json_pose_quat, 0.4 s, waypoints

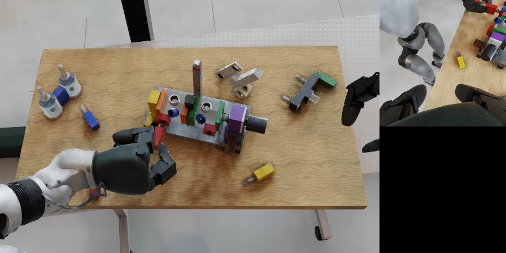R 278 -220 248, -34 59 -74, 92 36 -13, 40, tips -28 53 125, -26 99 122, -53 37 50. L 303 82 157, 77 -36 -53, -43 -90 -1, 13, tips 16 71 117, 19 91 115, 49 35 46. Camera 1 3 803, 46 3 -89, 1 -100 -3
{"right": {"position": [0.278, -0.220, 0.248], "rotation": [0.330, -0.545, -0.756, -0.150], "gripper": 0.040, "thumb": [-0.028, 0.053, 0.125], "index": [-0.026, 0.099, 0.122], "middle": [-0.053, 0.037, 0.050]}, "left": {"position": [0.303, 0.082, 0.157], "rotation": [0.102, 0.854, -0.193, 0.473], "gripper": 0.013, "thumb": [0.016, 0.071, 0.117], "index": [0.019, 0.091, 0.115], "middle": [0.049, 0.035, 0.046]}}

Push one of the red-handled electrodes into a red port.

{"right": {"gripper": 0.045, "thumb": [-0.027, 0.053, 0.125]}, "left": {"position": [0.307, 0.082, 0.157], "rotation": [0.104, 0.853, -0.192, 0.475], "gripper": 0.000, "index": [0.019, 0.092, 0.115]}}
